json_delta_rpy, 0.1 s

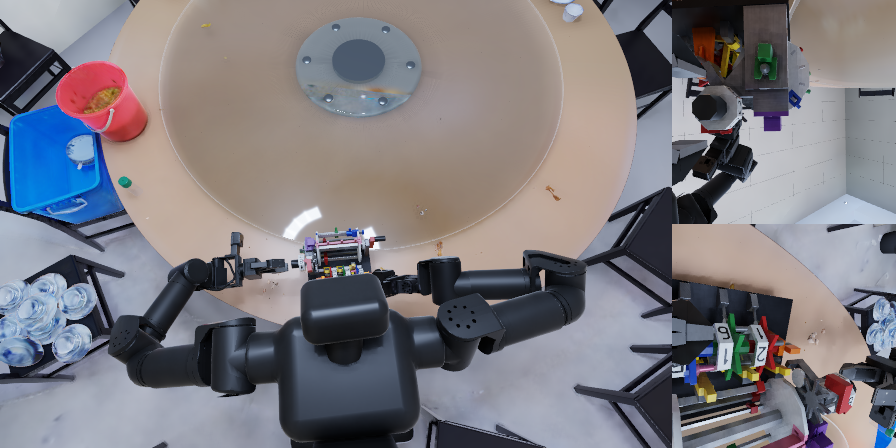R 189 -74 151, 20 67 -71, 96 1 28, 0. L 263 168 181, 3 -100 0, 0 0 100, 55. Camera 10 4 1258, 33 -1 -94, -9 -100 -2

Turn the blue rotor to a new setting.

{"right": {"position": {"x": 3.8, "y": 0.1, "z": 1.9}}, "left": {"grip": 0.53}}
